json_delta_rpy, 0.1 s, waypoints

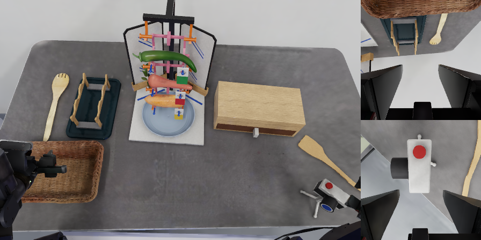R 158 -488 168, 1 0 -100, 77 -64 1, 61. L 231 343 230, 76 10 -64, -5 99 10, 46. Camera -3 5 860, 48 -3 -88, 2 -100 4

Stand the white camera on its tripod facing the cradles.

{"right": {"position": {"x": -0.7, "y": -0.5, "z": 0.6}, "rotation": {"roll": -0.5, "pitch": 0.4, "yaw": -0.2}, "grip": 0.71}, "left": {"position": {"x": -17.2, "y": -34.9, "z": 18.6}, "rotation": {"roll": -4.7, "pitch": -15.4, "yaw": -1.8}}}
